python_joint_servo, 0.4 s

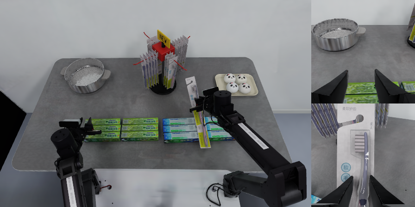R joints 18 69 46 -6 -8 1, 364 -170 192, 77 38 -51, 39 -92 -9, 20. L joints 22 21 28 -27 21 7, 236 329 208, 94 0 -35, 1 -100 0, 33. Camera -153 3 918, 56 3 -83, 2 -100 -2
right.servo_j([0.307, 1.208, 0.809, -0.113, -0.145, 0.013])
right.gripper.move(0.020)
left.servo_j([0.392, 0.362, 0.486, -0.468, 0.362, 0.125])
left.gripper.move(0.033)

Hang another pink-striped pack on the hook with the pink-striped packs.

right.servo_j([0.181, 1.289, 0.640, 0.452, -0.412, -0.045])
right.gripper.move(0.000)
left.gripper.move(0.034)
